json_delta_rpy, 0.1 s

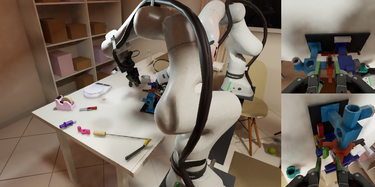R 306 81 149, 47 -41 -78, 88 27 39, 28. L 481 91 156, -46 -13 -88, 26 -97 1, 26. Camera -104 936 642, 49 -73 -48, -83 -55 -1

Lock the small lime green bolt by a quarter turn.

{"right": {"position": {"x": -1.0, "y": -1.0, "z": -1.6}, "rotation": {"roll": -0.6, "pitch": 0.0, "yaw": 2.6}, "grip": 0.49}, "left": {"position": {"x": 7.6, "y": 13.2, "z": 3.9}, "rotation": {"roll": -1.5, "pitch": 0.7, "yaw": 1.1}}}
